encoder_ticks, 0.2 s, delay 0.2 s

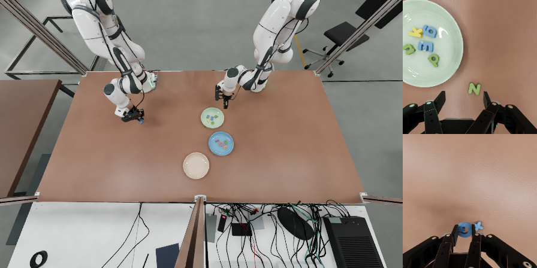R joints 15 -7 -10 -162 8 158 -24, 384 -480 91, 6 8 -100, 39 -92 -5, 29. L joints -16 -3 -37 -156 -2 153 42, 244 213 79, 0 1 -100, -100 7 1, 75. Camera 854 30 1051, -33 -1 -94, 0 100 -1
2220,1963,1938,210,2136,3842,1775,29,1864,2019,1622,272,2025,3792,2530,75

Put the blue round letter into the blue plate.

2279,2048,2000,291,2186,3869,1863,0,1858,2035,1625,210,2044,3875,2615,74
